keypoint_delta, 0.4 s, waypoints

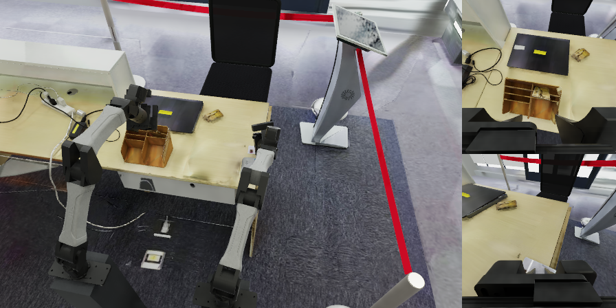R 126 1074 985, -21 51 83, 97 -1 25, 19. L -356 901 929, 1 79 62, 100 0 -1, 72. Camera 1087, 0 75 66, 100 0 0

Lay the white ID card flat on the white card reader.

R464520501494510490503512492 L500501501505501498496501498
